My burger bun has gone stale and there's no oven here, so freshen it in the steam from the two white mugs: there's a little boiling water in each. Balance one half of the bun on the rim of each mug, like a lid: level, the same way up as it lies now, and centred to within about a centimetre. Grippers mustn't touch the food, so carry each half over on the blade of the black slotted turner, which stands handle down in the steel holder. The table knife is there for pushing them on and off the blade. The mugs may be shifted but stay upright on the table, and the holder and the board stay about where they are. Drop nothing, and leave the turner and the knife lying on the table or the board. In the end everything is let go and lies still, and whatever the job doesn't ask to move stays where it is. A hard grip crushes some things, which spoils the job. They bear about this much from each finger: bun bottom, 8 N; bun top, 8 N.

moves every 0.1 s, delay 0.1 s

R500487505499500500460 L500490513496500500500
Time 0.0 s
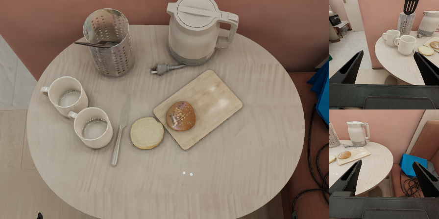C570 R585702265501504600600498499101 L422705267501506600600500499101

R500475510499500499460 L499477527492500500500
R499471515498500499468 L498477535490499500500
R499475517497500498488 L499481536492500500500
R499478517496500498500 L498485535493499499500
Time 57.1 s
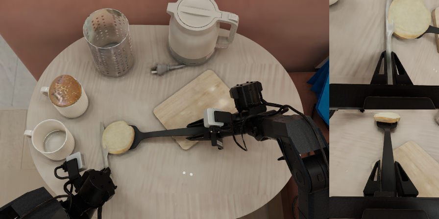C570 R518739321412547497497499600024 L464746298518574565587457525011

L493492500
L492488501
L492484501
L493481502
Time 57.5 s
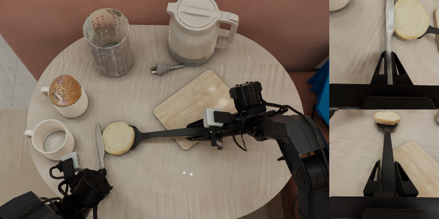C570 R518739321412547497496499600024 L461744297517576563588459525011

L496486503
L499492503
L500498502
L500498501
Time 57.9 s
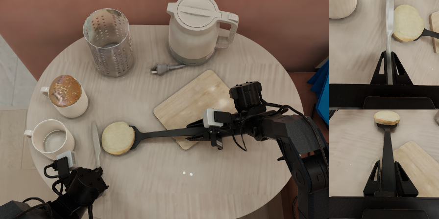C570 R518739321412547497496499600024 L459741297517575564587458525011

L500498501
L500498502
L501498501
L500499501
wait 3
R500494500 L499485500500500502490
R500489500 L498470499500501504490
R500489501 L501471501
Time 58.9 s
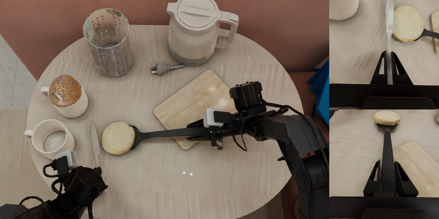C570 R518739321412548497497500600024 L458738297515576563588461526011

R497486503 L499471500502502505490
R494483503501499502490 L493470496500504512490
R494484503502498502490 L495472497501504509490
R487481503501496503490 L494469498501504511490
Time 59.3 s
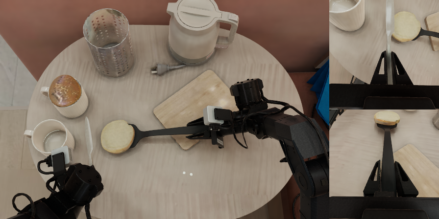C570 R518735321412547497497500600024 L456726296510577563593470522011

R481477504500495504490 L487469494499505517490
R475473506501494506490 L485465495499506518490
R475473506501494506490 L485466496500506518490
R473476507500495505490 L484471495499506518490
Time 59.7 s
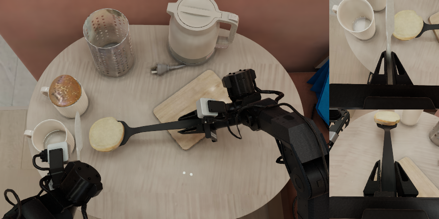C570 R511726322410543492491500600024 L451715294496578563599493515011

R472478508500495505490 L484474495498506518490
R472486507500495505490 L487481496499504514490
R476494506500496504490 L491489498499503510490
R480499505500497503490 L493494498499503508490
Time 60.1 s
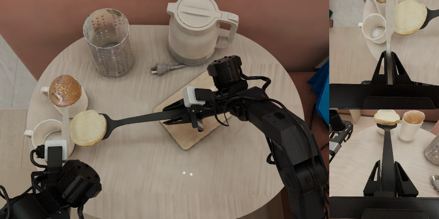C570 R502718325408538487486499599024 L445706293484576563599514508011

R486499503500498502490 L495496499499501506490
R489500502 L498500499499500503490
R490500502500498502490 L500503499
R490500503500498502490 L500504499
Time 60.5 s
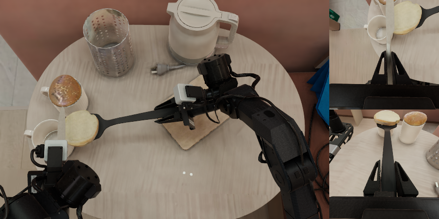C570 R496719327408536484484501599024 L443704292480575562597521506011

R490501502 L499505499
R491502501500499502490 L499505499500501502490
R491502501 L499505500
R493501501 L500504500
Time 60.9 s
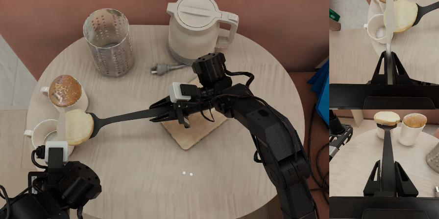C570 R494720328408535483483501599024 L443705292479575562597522506011

R495499500 L500503500
R497498500
R498498501
R498498501
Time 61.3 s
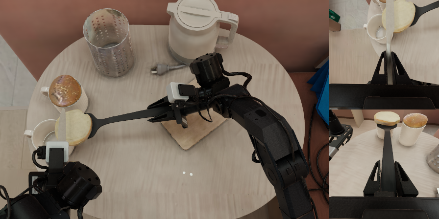C570 R492721328408535483483502598024 L443706292479575563597523505011

R498498500
R498498499
R499498499
R500499500
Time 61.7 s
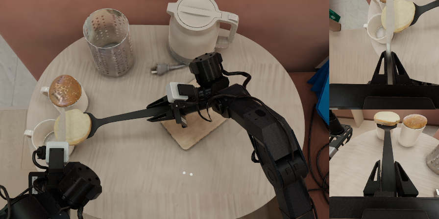C570 R492721328408534483482501598024 L443706292479575563597523505011

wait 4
R489502497 L500502500
R478503494 L501505500
R469506490 L501507499
R466507489501500499490 L501508499499500500490
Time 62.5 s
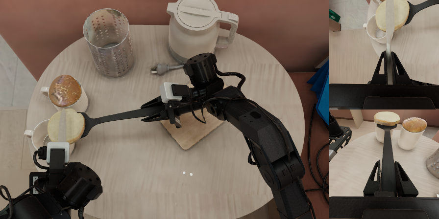C570 R487720327407534483483500598024 L443707292479575563597523505011

R472508492 L501508500
R477508493 L502509500
R484508497 L501508499
R489508499 L501507499
